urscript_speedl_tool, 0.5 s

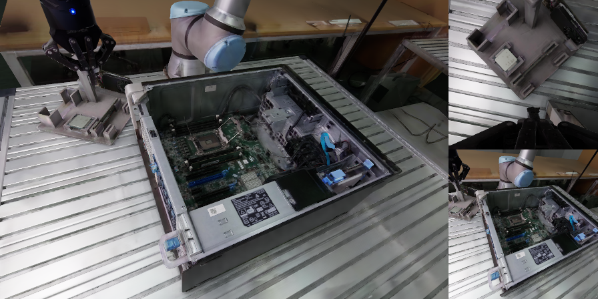R -246 314 440, 0 100 0, 80 0 60, 0. Camera 499, 10 75 65, 99 -14 0

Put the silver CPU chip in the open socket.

speedl(in_tool([0.059, -0.032, 0.098, 0.00, 0.00, -1.21]), a=5)
rq_move(255)
